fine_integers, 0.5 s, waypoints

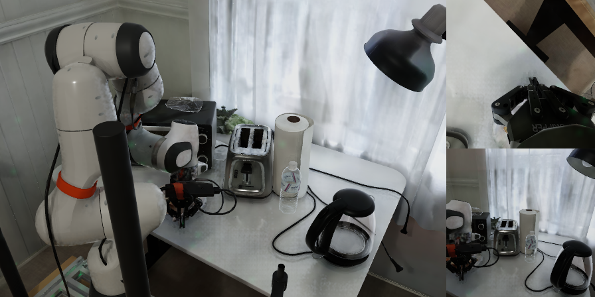R 341 66 31, -21 -5 -98, -63 77 9, 7. Camera -408 -518 923, 73 42 -54, 50 -87 0
34142,6625,3054,10010,-27490,-302,669

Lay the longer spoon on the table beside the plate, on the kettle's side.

37950,1243,4850,6099,-29071,-552,0
